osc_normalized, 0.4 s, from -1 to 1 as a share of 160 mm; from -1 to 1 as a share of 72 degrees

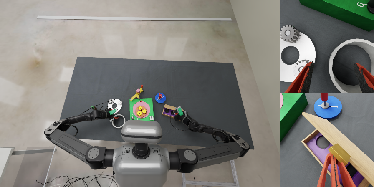R 341 -288 122, 61 34 -72, 48 -88 -1, 0. L 317 239 93, 23 -45 -86, -89 -46 0, 59. Camera 78 5 1225, 37 1 -93, 3 -100 0

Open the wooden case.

[0.100, -0.031, 0.053, 0.000, 0.000, 0.000, 1.00, 0.000, 0.000, 0.000, 0.000, 0.000, 0.000, -0.23]
